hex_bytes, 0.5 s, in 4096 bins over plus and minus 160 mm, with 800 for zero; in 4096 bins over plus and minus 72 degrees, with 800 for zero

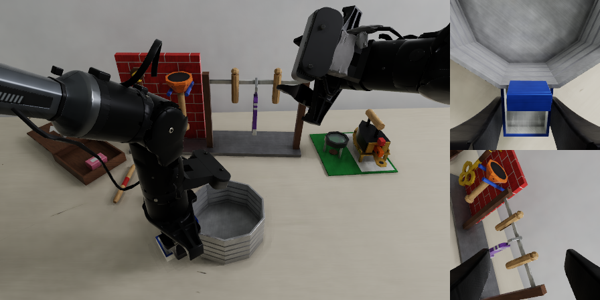R 105 197 455, -54 31 78, 36 -75 55, 70. L -85 403 286, 1 100 0, 54 0 -84, 42. Camera 452, -1 62 78, 100 2 0

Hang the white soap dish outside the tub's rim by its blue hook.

8008008008008008004B680A80084980E8007FEFFF
